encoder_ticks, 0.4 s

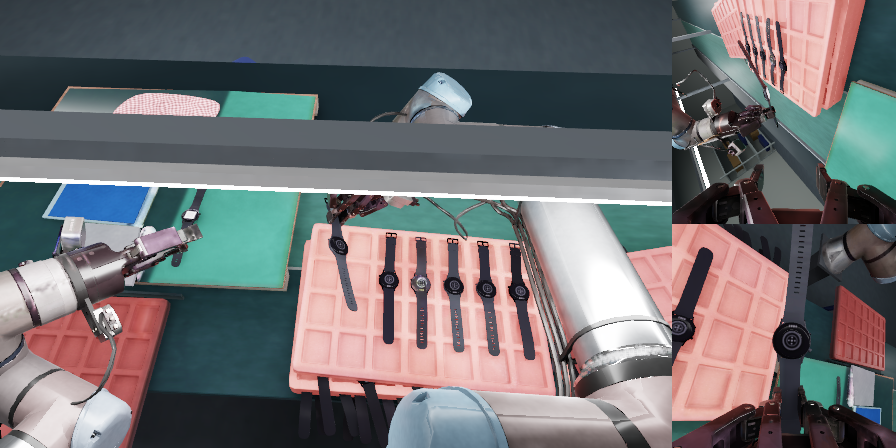R joints 89 -74 85 -87 -57 -17, 552 -38 252, -20 54 -82, -15 81 57, 19. L joints 70 -115 141 -179 -111 -48, 429 191 358, 67 -62 -41, 10 62 -78, 59. Camera 118 -58 899, 54 3 -84, 5 -100 0
3061,1211,3014,1063,1395,1852,19,2845,742,3647,10,784,1505,59

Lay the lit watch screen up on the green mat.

3027,1378,2837,1546,1661,1349,0,2795,1167,3621,-611,634,1114,60
